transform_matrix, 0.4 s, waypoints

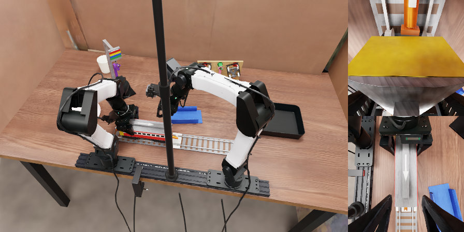R 172 68 190, -1 50 -86, 100 1 0, 41. L 167 192 69, 2 -34 -94, 100 2 1, 69. Camera -472 -96 919, 65 11 -75, 17 -99 0
right matrix: -0.008 1.000 -0.008 0.172 0.865 0.011 0.502 0.068 0.502 -0.003 -0.865 0.190; gripper: 0.041
left matrix: -0.015 1.000 0.017 0.167 0.941 0.020 -0.337 0.192 -0.337 0.011 -0.941 0.069; gripper: 0.069

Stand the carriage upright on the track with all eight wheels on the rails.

right gripper: 0.040
left matrix: -0.014 1.000 0.016 0.167 0.940 0.019 -0.341 0.191 -0.342 0.010 -0.940 0.068; gripper: 0.033
